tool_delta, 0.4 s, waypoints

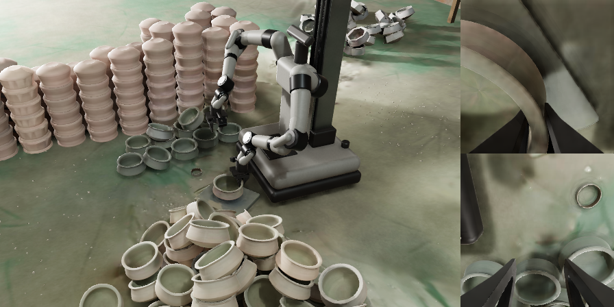R -70 1097 1817, -1 100 0, -94 -1 -34, 44. L 51 1269 1592, -3 100 -1, 94 4 34, 13. Camera 1334, 0 56 83, 100 0 0

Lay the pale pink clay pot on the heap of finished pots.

R500500500500500500501 L493497449500501500487
